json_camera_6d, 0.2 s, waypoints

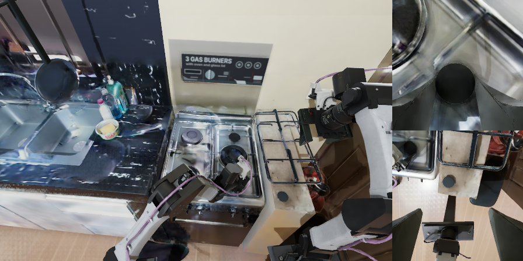R 388 32 654, -1 29 96, 100 -6 3, 87. L 208 243 960, 66 -8 75, 65 55 -52, 49. Camera 821, -3 -67 -74
{"right": {"position": [0.388, 0.032, 0.654], "rotation": [-0.068, -0.954, 0.292, 0.998, -0.063, 0.027], "gripper": 0.087}, "left": {"position": [0.208, 0.243, 0.960], "rotation": [0.373, -0.828, -0.418, 0.651, 0.555, -0.518], "gripper": 0.049}}

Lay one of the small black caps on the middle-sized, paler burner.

{"right": {"position": [0.388, 0.032, 0.654], "rotation": [-0.067, -0.954, 0.292, 0.998, -0.062, 0.027], "gripper": 0.087}, "left": {"position": [0.204, 0.208, 0.927], "rotation": [0.358, -0.827, -0.433, 0.656, 0.553, -0.514], "gripper": 0.038}}
